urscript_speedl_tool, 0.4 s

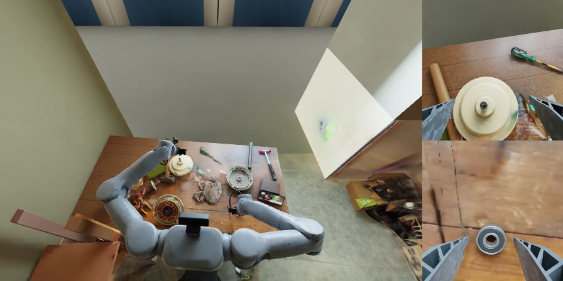R 194 1186 330, 1 100 8, 100 -1 2, 48. L -204 958 665, 13 82 55, 97 -1 -23, 82. Camera 1204, 1 78 62, 100 -1 0

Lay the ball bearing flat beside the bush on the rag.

speedl(in_tool([0.000, 0.000, 0.002, 0.01, 0.01, 0.00]), a=5) # right
rq_move(188) # right
speedl(in_tool([0.000, 0.000, 0.000, 0.00, 0.00, 0.00]), a=5) # left
rq_move(0) # left
